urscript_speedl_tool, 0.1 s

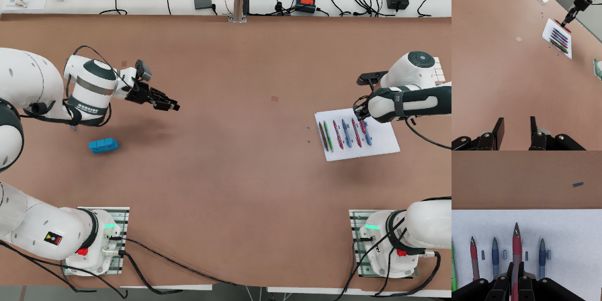R 538 964 460, 1 100 -2, 99 -1 12, 9. L -184 888 473, 80 60 -4, 37 -53 -77, 36. Camera 1038, 0 95 32, 100 0 0

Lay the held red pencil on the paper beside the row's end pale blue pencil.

speedl(in_tool([-0.031, 0.135, 0.039, 0.00, 0.01, -0.05]), a=5) # right
rq_move(253) # right
speedl(in_tool([-0.070, -0.062, -0.116, 0.15, -0.24, 0.42]), a=5) # left
rq_move(152) # left
